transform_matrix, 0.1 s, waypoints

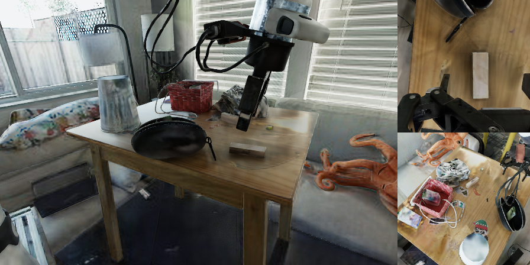R 464 -185 71, -10 20 -98, 91 42 0, 88. Camera 97 -441 231, 62 68 -38, 73 -68 -2
matrix: -0.409 0.908 -0.096 0.464 0.886 0.420 0.198 -0.185 0.220 -0.005 -0.976 0.071; gripper: 0.088

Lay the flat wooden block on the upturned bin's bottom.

matrix: -0.426 0.897 -0.114 0.470 0.867 0.441 0.230 -0.195 0.257 -0.001 -0.967 0.069
